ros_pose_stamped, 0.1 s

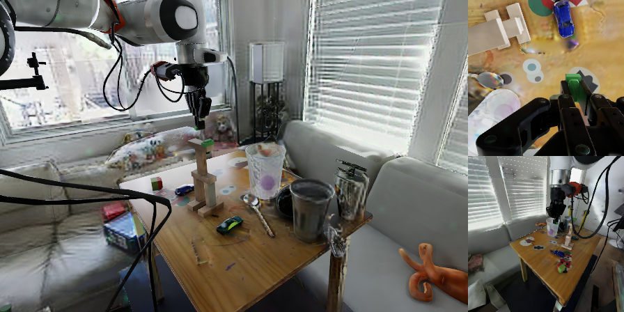R 562 154 210, 1 -1 -100, 23 97 0, 14. Camera 127 -451 416, 63 67 -39, 72 -70 -4
pose: {position: {x: 0.5620, y: 0.1537, z: 0.2099}, orientation: {x: 0.116, y: 0.993, z: -0.003, w: 0.003}}
gripper: {position: 0.0139}

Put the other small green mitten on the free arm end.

pose: {position: {x: 0.5050, y: 0.1044, z: 0.2532}, orientation: {x: 0.024, y: 1.000, z: -0.001, w: -0.003}}
gripper: {position: 0.0005}
